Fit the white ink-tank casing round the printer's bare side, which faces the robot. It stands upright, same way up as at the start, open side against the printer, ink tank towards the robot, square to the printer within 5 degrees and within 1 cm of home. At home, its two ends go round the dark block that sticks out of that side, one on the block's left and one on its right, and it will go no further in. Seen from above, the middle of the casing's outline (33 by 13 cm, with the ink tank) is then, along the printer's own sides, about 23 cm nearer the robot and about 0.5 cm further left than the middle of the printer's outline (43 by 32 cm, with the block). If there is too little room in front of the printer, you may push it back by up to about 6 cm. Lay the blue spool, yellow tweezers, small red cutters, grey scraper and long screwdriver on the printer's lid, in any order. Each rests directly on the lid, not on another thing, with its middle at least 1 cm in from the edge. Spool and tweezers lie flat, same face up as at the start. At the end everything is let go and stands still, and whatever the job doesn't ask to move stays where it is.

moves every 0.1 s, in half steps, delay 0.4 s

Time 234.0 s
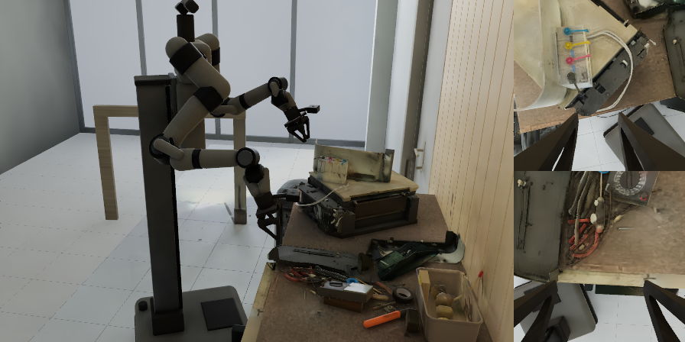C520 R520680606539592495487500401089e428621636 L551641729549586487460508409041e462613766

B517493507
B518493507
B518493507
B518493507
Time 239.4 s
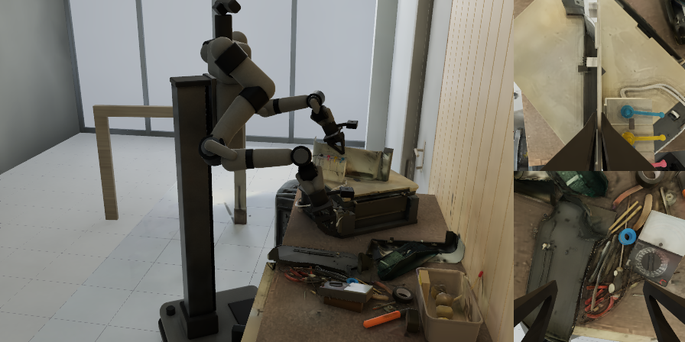C520 R561680613540592499497500400089e466621634 L588655737548588493465511407004e491610767

L403490462498546495497
L406486459497546497497
L407488464497546497497
L411488465498546495497
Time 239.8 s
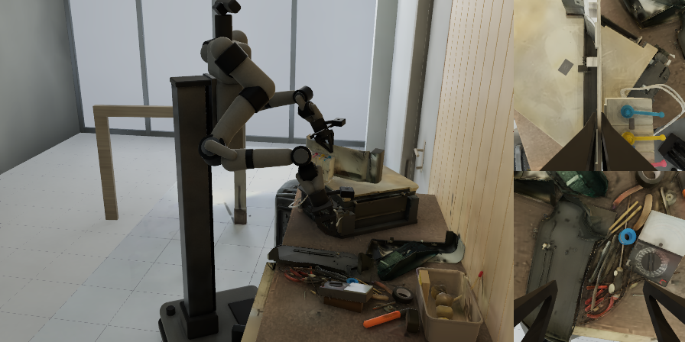C520 R561680613540592499497500400089e466621634 L570654727544587477439510421004e483604779

L411500463498542495497
L412510461499536497497
L429524467499520497497
L445532471496510499497e491494501
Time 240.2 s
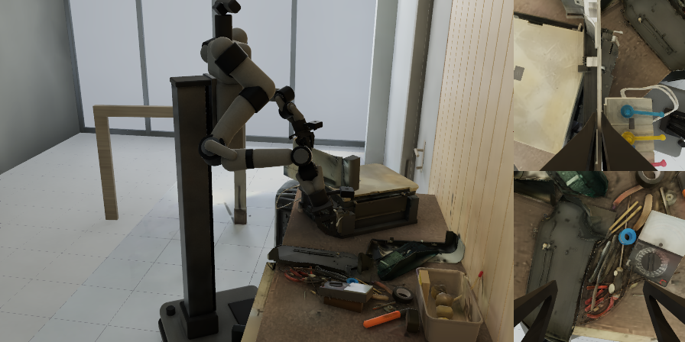C520 R561680613540592499497500400089e466621634 L550654718534586461416509446004e475593790

L469526480e498498499
L483518489
L502498490
L504492489
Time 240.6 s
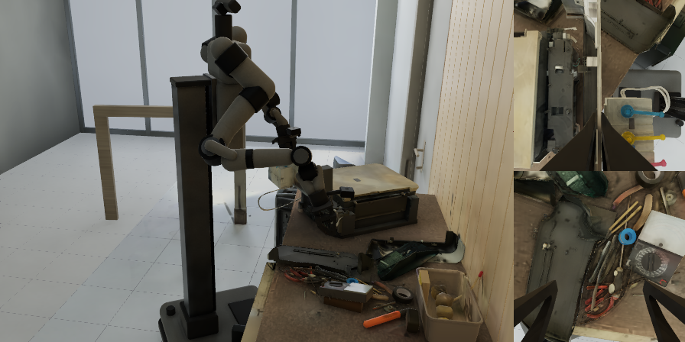C520 R561680613540592499497500400089e466621634 L534660711527585456408509462004e472588794

L502492488
L504492489
L505492491
L503492491
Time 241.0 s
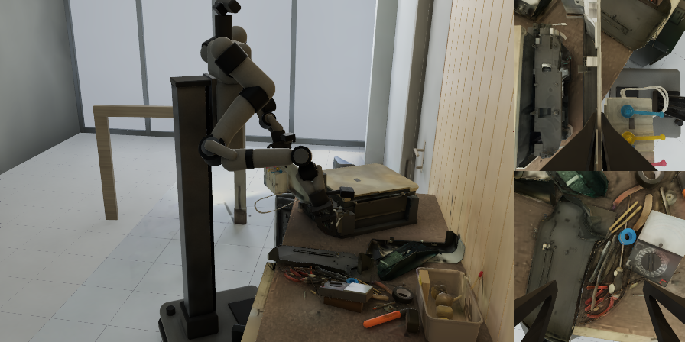C520 R561680613540592499497500400089e466621634 L530663711526586456408509462004e471587794

L501492492
L501492492
L502494494
hold
hold
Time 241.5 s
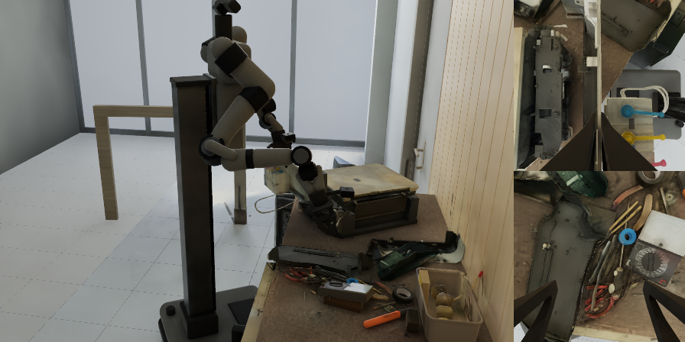C520 R561680613540592499497500400089e466621634 L531663710527586456408509462004e471588793

hold
L500510500
L502520501
L503552503
L506572507
L503592503
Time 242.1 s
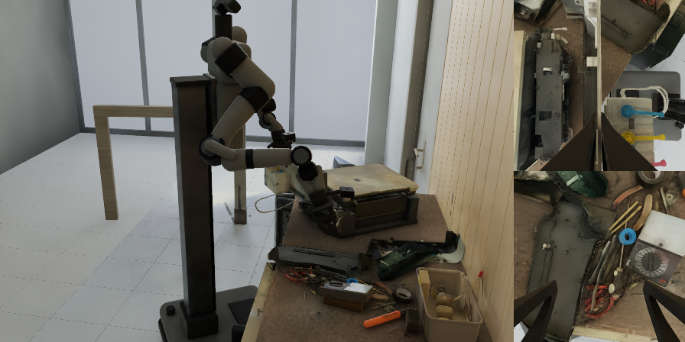C520 R561680613540592499497500400089e466621634 L531662709527585454408509462004e471589793

L500600500
L503600499
L506594500
L525568507
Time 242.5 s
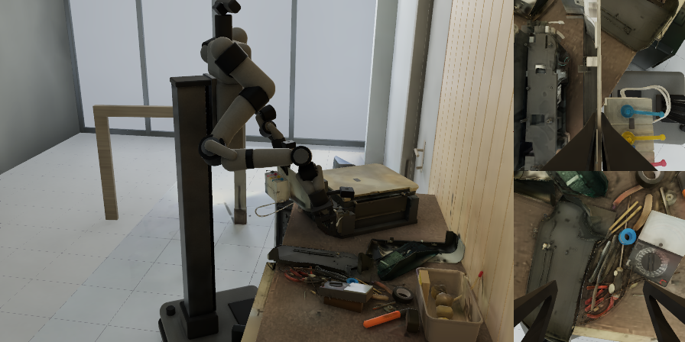C520 R561680613540592499497500400089e466621634 L532675710528585455408509462004e471594790

L542544513
L554518520
L557508523
L547504522
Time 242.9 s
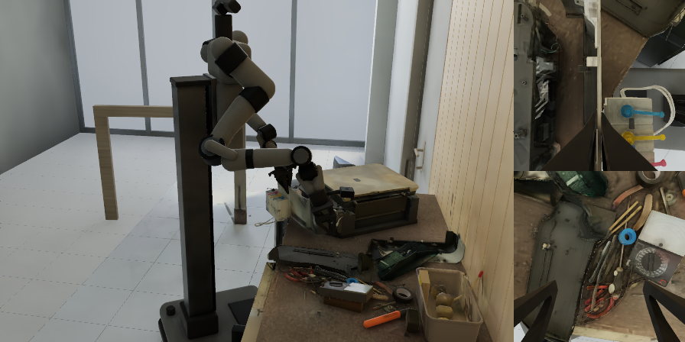C520 R561680613540592499497500400089e466621634 L533694711527585455408509461004e473601784

L545502523
L539498521
L536498518
L532498518
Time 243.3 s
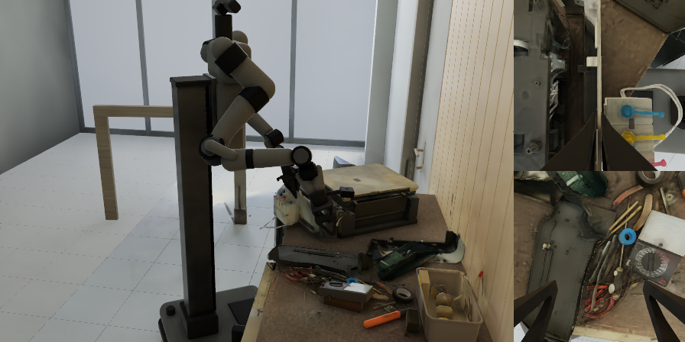C520 R561680613540592499497500400089e466621634 L543697714527585454408508461004e476604781

L533494521
L530492524504500495497
L530492524505498493497
L529492526505498493497
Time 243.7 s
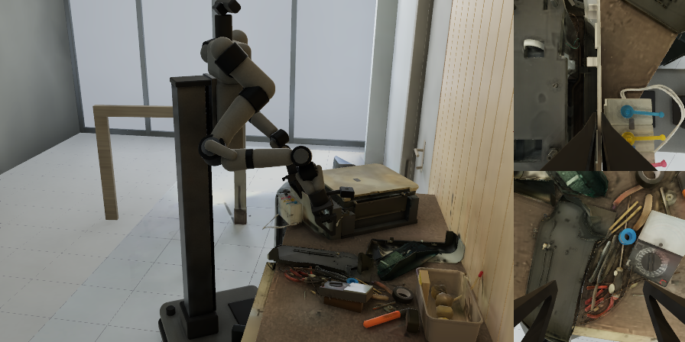C520 R561680613540592499497500400089e466621634 L546698714525585453408506462004e478604780

L529492526507498494497
L529492526507498494497
L529492526507498494497
L527492525507498494497
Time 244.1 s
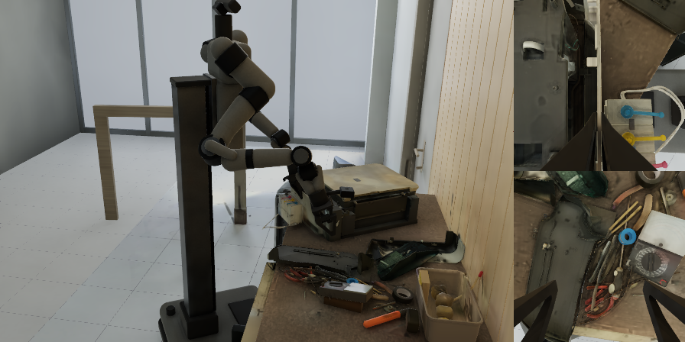C520 R561680613540592499497500400089e466621634 L547698714524584452407505463004e479604780

L527492525507498494497
L525492524505498491497
L521492525506496489497
L511490523507496488497
L501490522507496488497
L494492521506498489497
L493496519507498494497
L498498518505500498497
L500500513
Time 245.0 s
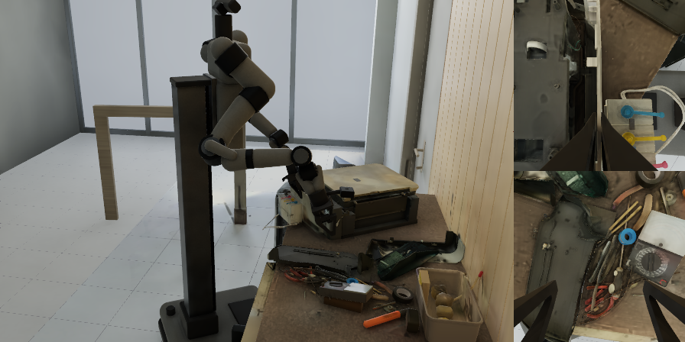C520 R561680613540592499497500400089e466621634 L546697714529583453408509461004e477604781

L500502511
L501502509
L501500509
L501500509
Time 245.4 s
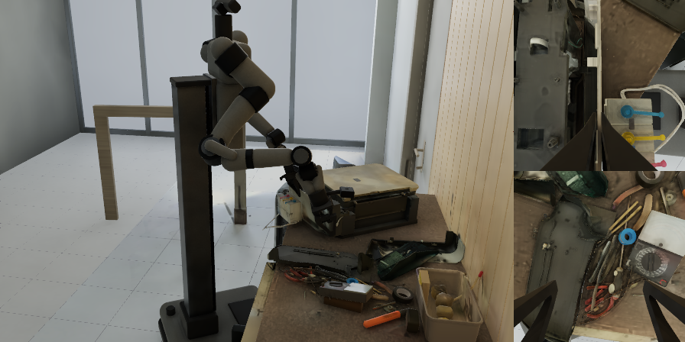C520 R561680613540592499497500400089e466621634 L545696716531583454409512460004e476603782

L503500510
L503500510
L502500505
L502500505
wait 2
L502502501
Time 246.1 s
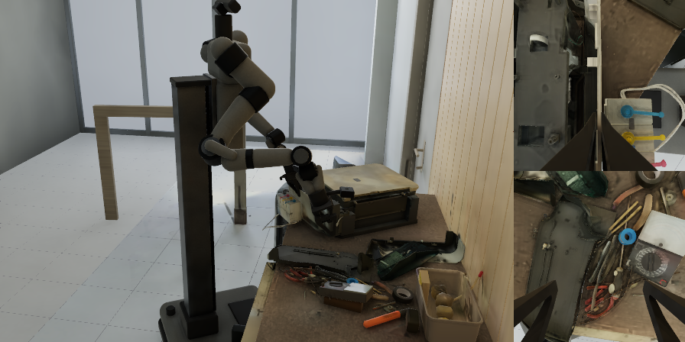C520 R561680613540592499497500400089e466621634 L545696717531584455409512461004e476603782

L503502499503500503497
L509504499
L515502495500500504497
L520500499
L526496503
L526496505
L526496505
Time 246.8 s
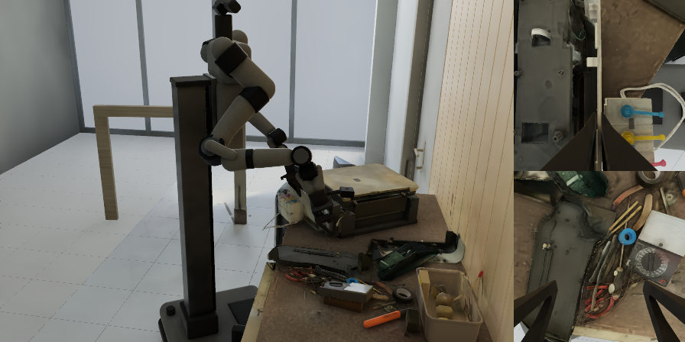C520 R561680613540592499497500400089e466621634 L546697718529586457409512461004e477603782

L522494504
L519492505
L518492504
L518492504
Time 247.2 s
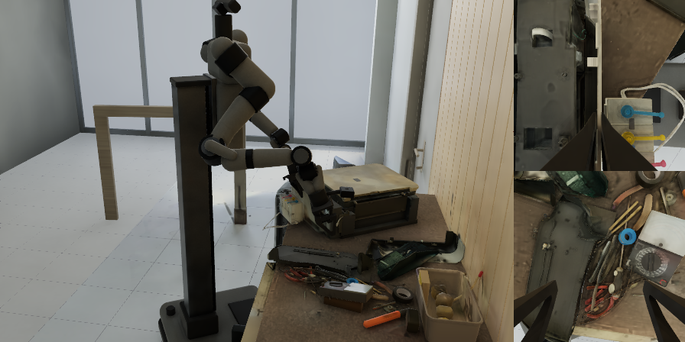C520 R561680613540592499497500400089e466621634 L548698718527586457408510462004e479603781

L518492504
L517492506
L511494504
L509496503
L509496503
L506496500
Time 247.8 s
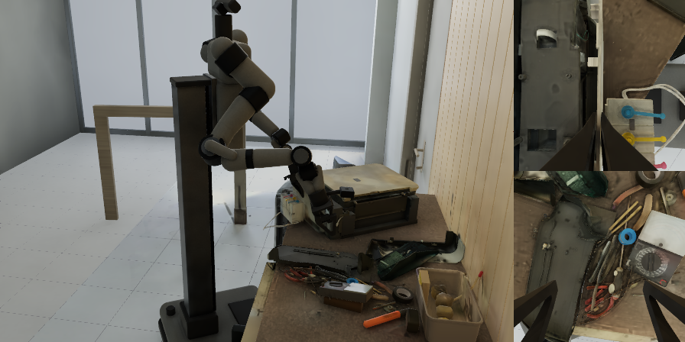C520 R561680613540592499497500400089e466621634 L549698718527586457408510462005e479603781

L505496498
L506500496
L507502494
L506506496
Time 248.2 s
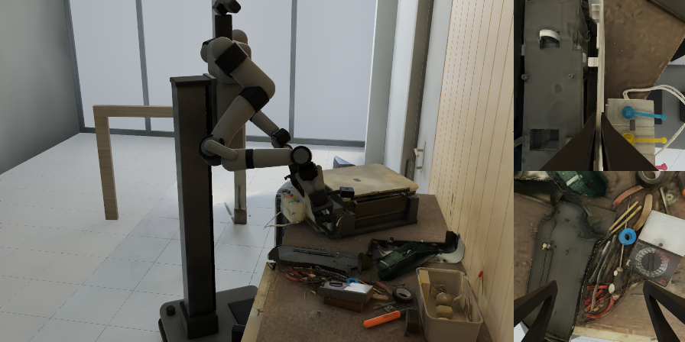C520 R561680613540592499497500400089e466621634 L549698718527586456408510461005e479603780

L502510501
L499512502
L499512502
L499510502
L499510502
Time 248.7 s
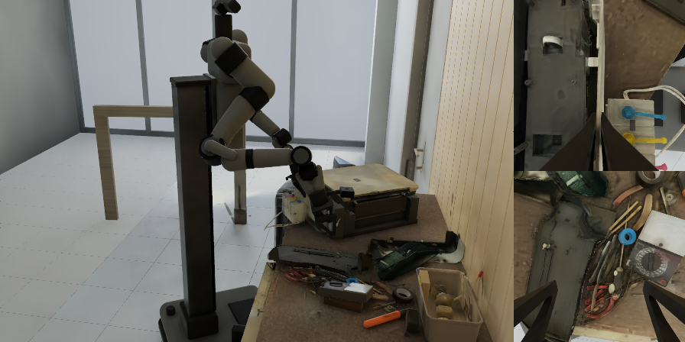C520 R561680613540592499497500400089e466621634 L550698717528585456408510461005e480604780

L499510504
L498510506
L498510506
L498510506
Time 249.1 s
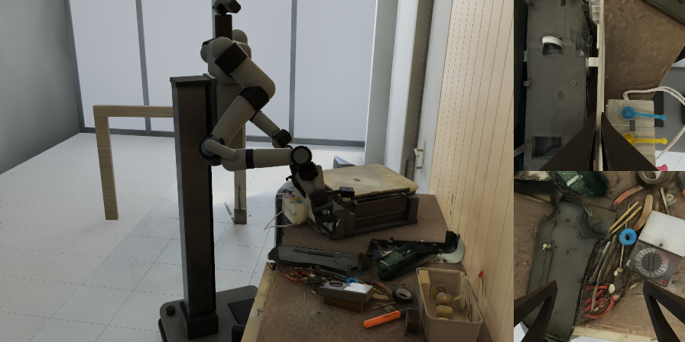C520 R561680613540592499497500400089e466621634 L550698717528585456408510461005e480604779

L498510506
L498510506
L496506505
L494502504
L486504503
L481504499
L483510500
L485516499
L489516502
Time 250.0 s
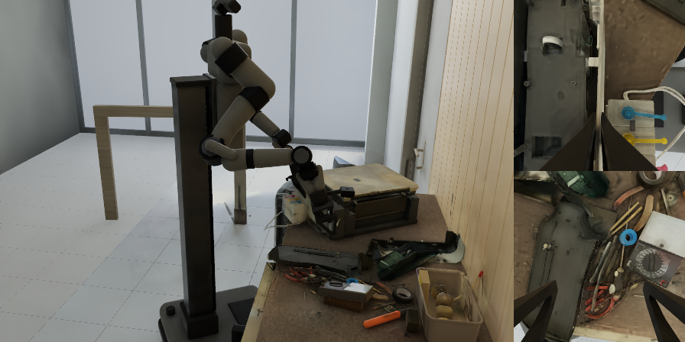C520 R561680613540592499497500400089e466621634 L550698717529585456408511461005e480604779

L494516504
L494514504
L492514504
L493514506
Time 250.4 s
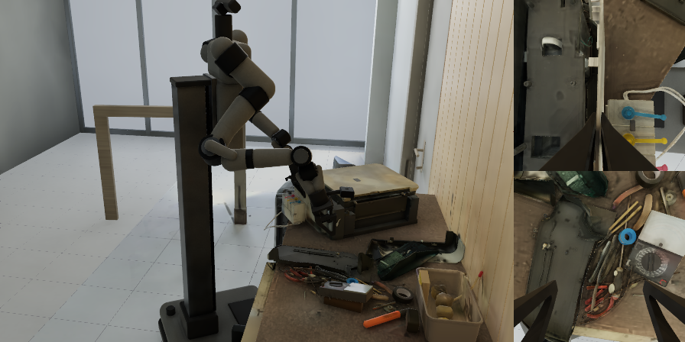C520 R561680613540592499497500400089e466621634 L550698716529585456409511461005e479604780

L491514507
L491514507
L491514507
L491514507
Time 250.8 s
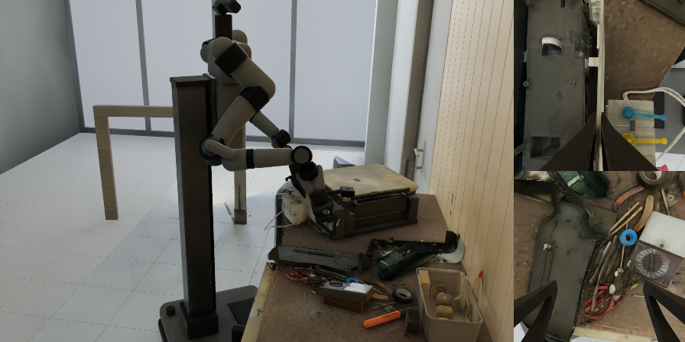C520 R561680613540592499497500400089e466621634 L550698716529585455409511461005e479604780

L492514505
L489508507
L487502506
L483500504
L478498500
L477502498
L476506495
L476512495
L477514494
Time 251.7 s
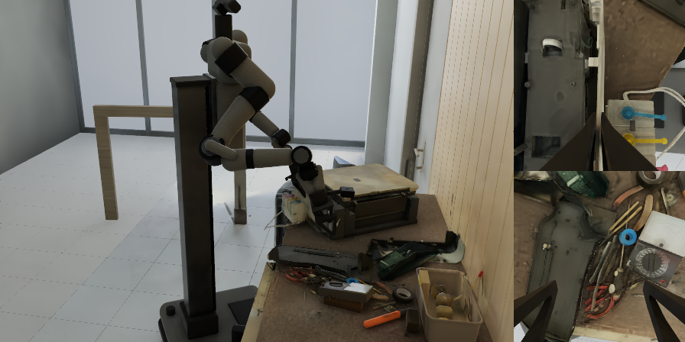C520 R561680613540592499497500400089e466621634 L550697716530585456409512461005e479604780

L477518494
L475522499
L477520498
L479518499
